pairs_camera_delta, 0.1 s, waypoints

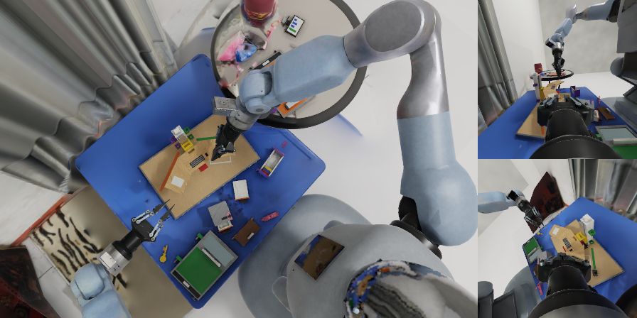R -77 0 1128, -42 55 72, -16 -83 54, 0. L -204 135 1120, 67 -67 32, 71 70 -3, 20. Camera 1304, 0 -15 -99

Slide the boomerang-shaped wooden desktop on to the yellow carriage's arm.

R: position x=-15 y=+13 z=+18 rotation rx=-2.4 ry=-0.9 rz=+0.3 | L: position x=+0 y=-1 z=-4 rotation rx=+0.0 ry=+0.1 rz=+0.1 grip=-1
